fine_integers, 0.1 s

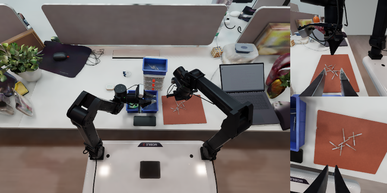R 277 -151 140, 10 6 -99, 21 -98 -4, 13. L 259 -5 173, 0 -100 -1, -100 0 2, 22. Camera -155 44 937, 49 0 -87, 0 -100 0
27710,-15108,13987,-30703,-3290,-1663,1328,25889,-534,17317,12261,-12057,11882,2169

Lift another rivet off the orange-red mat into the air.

25519,-16776,8788,-31277,-2121,-58,1414,25890,-534,17323,12264,-12052,11888,2200
